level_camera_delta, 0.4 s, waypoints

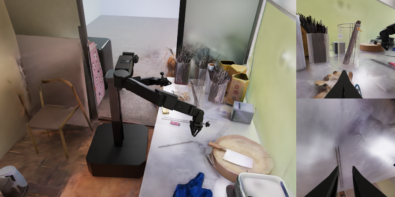R 336 1145 1203, -17 91 -37, 19 -34 -92, 24. L 216 1088 1850, 75 -22 -62, -64 0 -77, 0. Base. Camera 1214, 0 56 83, 100 0 0

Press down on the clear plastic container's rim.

R498501498499503499501 L502504500502500503500 B500500500
